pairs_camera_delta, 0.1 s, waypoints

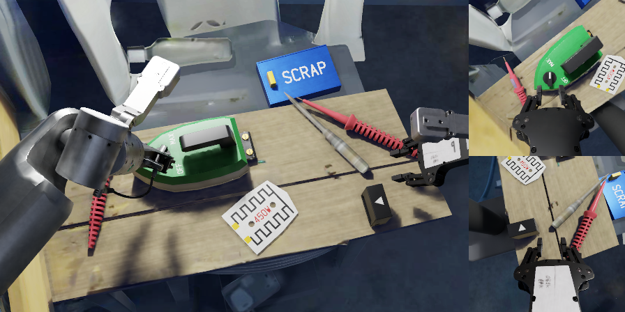R 267 14 1048, -66 24 71, 0 -95 33, 34. L -125 -4 996, 15 0 99, 91 40 -13, 31. Camera 1119, 0 -33 -95

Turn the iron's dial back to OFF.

R: position x=+4 y=+17 z=-10 rotation rx=+0.1 ry=-0.5 rz=-1.1 grip=+1 | L: position x=+2 y=+0 z=+14 rotation rx=-0.8 ry=-0.1 rz=+0.3 grip=+1
